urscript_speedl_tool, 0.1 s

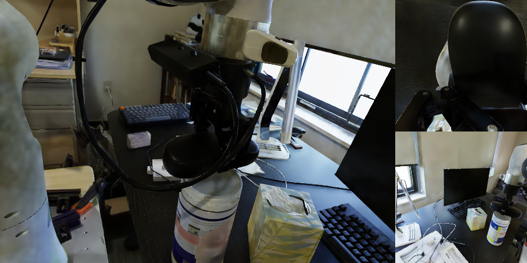R 51 221 373, -1 100 0, -48 -1 88, 71. Camera 467, 6 43 90, 99 -13 0

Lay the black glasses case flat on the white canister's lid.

speedl(in_tool([0.004, 0.000, 0.034, -0.03, 0.02, -0.01]), a=5)
rq_move(111)
